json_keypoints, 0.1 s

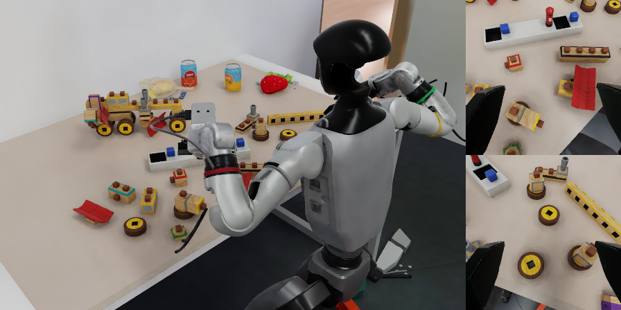R 219 -231 154, 77 27 -58, 38 -92 7, 83. L 218 202 188, 63 -51 -59, -62 -79 2, 83. Camera -525 738 754, 65 -54 -54, -64 -77 -1
{"right": {"points": [127.5, -262.7, 224.2, 200.0, -182.9, 150.5, 238.9, -278.2, 157.8]}, "left": {"points": [143.3, 262.3, 259.3, 186.6, 161.0, 189.1, 250.2, 242.2, 187.1]}}

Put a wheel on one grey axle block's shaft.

{"right": {"points": [126.0, -281.4, 221.1, 212.5, -222.6, 142.8, 233.4, -322.3, 158.9]}, "left": {"points": [141.8, 299.1, 265.3, 207.1, 213.3, 191.6, 248.5, 307.8, 190.4]}}
